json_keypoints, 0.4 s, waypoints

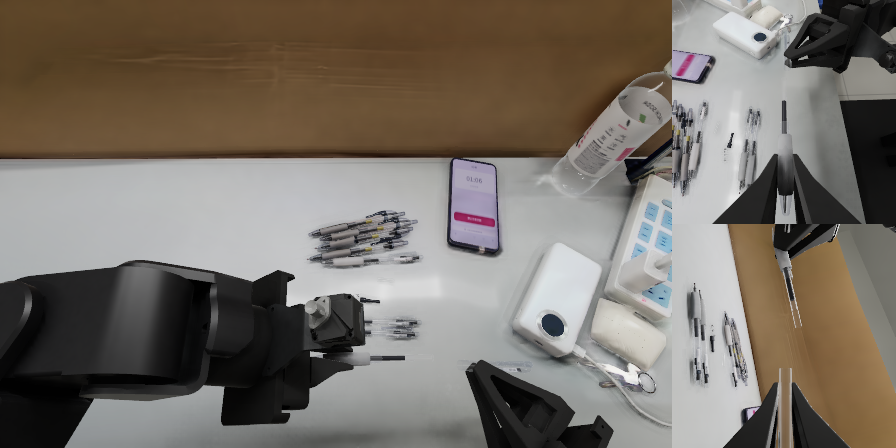R 424 -58 106, 80 59 10, 6 -24 97, 10. L 441 82 140, -2 -75 -66, -100 3 -1, 11. Camera 384 106 485, 48 -7 -87, -5 -100 5
{"right": {"points": [328.3, -128.8, 94.2, 423.5, -54.3, 91.8, 425.1, -61.3, 120.5]}, "left": {"points": [443.1, 172.3, 219.1, 425.0, 82.3, 140.3, 456.1, 81.2, 140.5]}}

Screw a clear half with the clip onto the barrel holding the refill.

{"right": {"points": [332.3, -116.8, 102.1, 427.4, -42.8, 102.7, 428.7, -48.2, 125.2]}, "left": {"points": [443.0, 172.6, 218.5, 428.2, 82.3, 139.8, 453.3, 81.6, 140.0]}}
